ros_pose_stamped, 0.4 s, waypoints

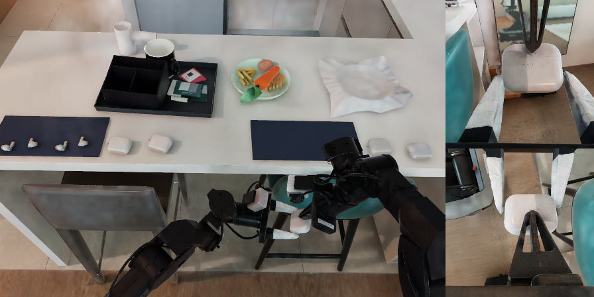R 367 -167 42, 5 42 -90, 99 -14 -1, 0. L 371 -155 2, -14 -99 10, -99 14 1, 60. Camera 5 15 751, 61 2 -79, 6 -100 2
right_pose: {position: {x: 0.3670, y: -0.1672, z: 0.0418}, orientation: {x: -0.736, y: -0.640, z: -0.163, w: 0.147}}
right_gripper: {position: 0.0000}
left_pose: {position: {x: 0.3707, y: -0.1549, z: 0.0019}, orientation: {x: 0.442, y: -0.507, z: 0.483, w: 0.561}}
left_gripper: {position: 0.0595}

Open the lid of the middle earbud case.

right_pose: {position: {x: 0.3663, y: -0.1771, z: 0.0404}, orientation: {x: -0.737, y: -0.639, z: -0.164, w: 0.144}}
left_pose: {position: {x: 0.3709, y: -0.1548, z: 0.0035}, orientation: {x: 0.441, y: -0.506, z: 0.485, w: 0.561}}
left_gripper: {position: 0.0190}
